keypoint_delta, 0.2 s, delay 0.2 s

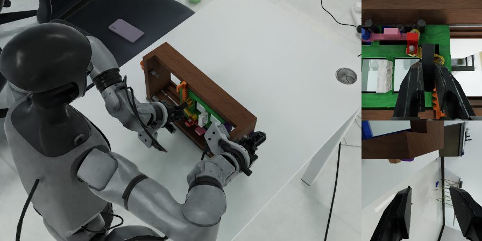R 171 873 510, 58 48 66, 41 -87 27, 46. L -2 949 646, 58 64 51, -66 0 75, 14. Camera 1054, 0 84 55, 100 0 0

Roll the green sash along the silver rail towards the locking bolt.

R500500500498504499502496501 L486499516509502489491502510
